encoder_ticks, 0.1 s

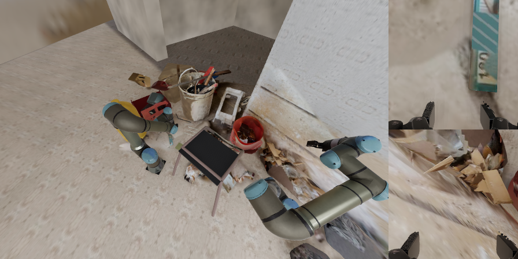R joints 45 -128 111 -94 -71 -40, 367 -564 414, 47 1 -88, 1 100 1, 88. L joints 72 -90 138 -139 -90 -52, 384 530 33, 0 0 -100, -58 81 0, 56. Camera -297 17 1163, 56 22 -80, 36 -93 0
2564,590,3313,973,1242,1598,88,2871,1025,3620,468,1021,1451,56

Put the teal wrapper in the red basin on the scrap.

2564,590,3313,973,1242,1598,88,2816,901,3731,479,1021,1390,56
